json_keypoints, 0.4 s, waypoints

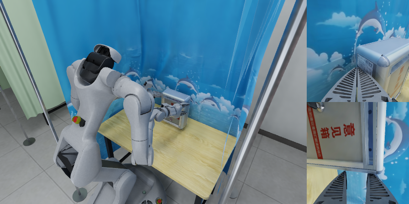R 565 -148 225, 93 -11 -34, 34 -4 94, 61. L 603 96 226, 82 -46 -34, -49 -87 -1, 0. Camera -448 -683 1050, 63 54 -56, 65 -76 0
{"right": {"points": [452.7, -134.2, 266.1, 551.0, -146.1, 187.1, 578.5, -149.0, 263.3]}, "left": {"points": [504.4, 151.3, 266.8, 597.9, 87.2, 226.2, 607.8, 104.6, 226.4]}}

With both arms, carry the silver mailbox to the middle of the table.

{"right": {"points": [451.0, -134.7, 264.2, 549.7, -145.5, 185.6, 576.9, -148.2, 261.6]}, "left": {"points": [503.4, 150.4, 264.9, 595.3, 83.4, 225.4, 605.6, 100.5, 225.4]}}
